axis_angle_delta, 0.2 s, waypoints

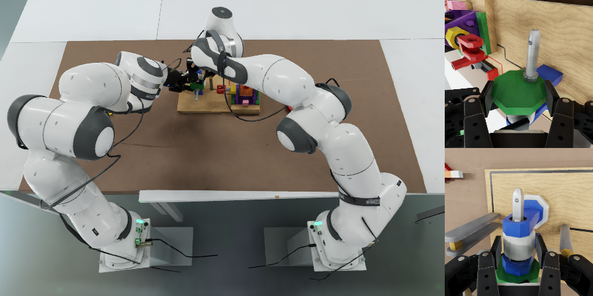R 598 126 99, 1 33 -94, -2 -94 -33, 47. L 556 135 97, 23 -69 -69, 0 70 -71, 61. Camera -179 1 1049, 42 2 -91, 0 -100 -2

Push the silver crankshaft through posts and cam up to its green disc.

right position: 0.0 0.0 0.0; rotation: -0.76 0.51 -0.41 0.1; gripper: 5.2
left position: 0.0 0.0 0.0; rotation: 0.85 -0.53 -0.01 0.5; gripper: 8.0
